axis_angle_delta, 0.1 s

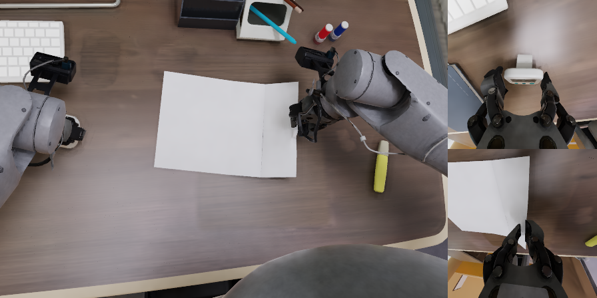R 370 -160 60, 1 12 -99, -17 -98 -12, 8. L 382 306 30, 21 -5 -98, -27 -96 0, 72. Camera 155 186 850, 20 -23 -95, -9 -97 21

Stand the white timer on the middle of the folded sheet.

right position: 0.1 1.5 3.4; rotation: 0.73 -0.17 0.66 3.7; gripper: 0.0
left position: 0.0 0.0 0.0; gripper: 6.1
